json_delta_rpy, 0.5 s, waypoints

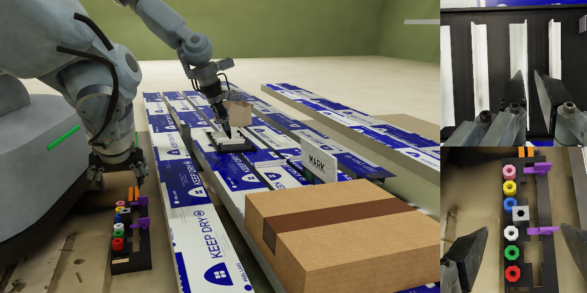R 185 -108 138, -13 54 -83, 97 23 0, 64. L 416 348 99, 33 7 -94, 21 -98 0, 12. Camera 379 -722 448, 1 94 -34, 100 -1 0

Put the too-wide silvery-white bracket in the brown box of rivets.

{"right": {"position": {"x": -0.2, "y": 0.2, "z": 0.1}, "rotation": {"roll": -0.1, "pitch": 0.0, "yaw": 0.0}, "grip": 0.62}, "left": {"position": {"x": 0.7, "y": 1.1, "z": -3.2}, "rotation": {"roll": 0.0, "pitch": 0.1, "yaw": 0.1}, "grip": 0.00}}
